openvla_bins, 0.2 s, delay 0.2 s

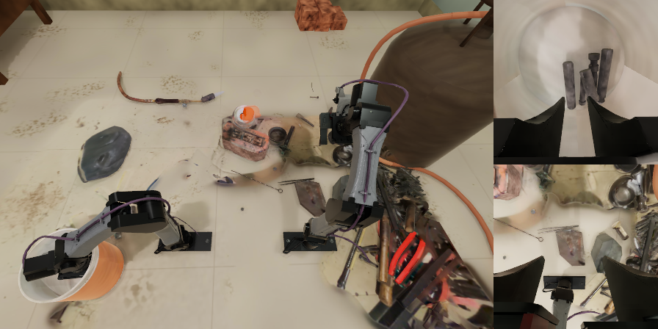R 304 -80 789, -2 1 100, 100 -1 2, 87. L -536 360 798, -40 48 78, -11 -87 48, 33. Camera 944, 2 -51 -86

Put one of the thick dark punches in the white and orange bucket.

128 128 128 128 128 128 255 128 127 127 128 128 128 99
